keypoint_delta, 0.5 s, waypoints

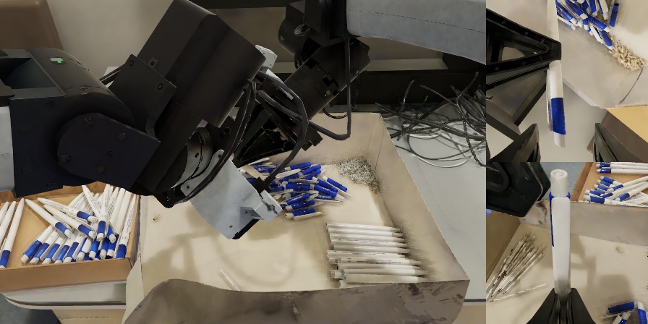R -15 345 395, -74 55 -38, -39 11 91, 8. L -59 296 359, 6 61 79, -73 57 -38, 39. Camera 492, -2 67 74, 100 3 0

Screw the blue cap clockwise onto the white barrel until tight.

R499504502497502507503500492 L517517502450461521451451527
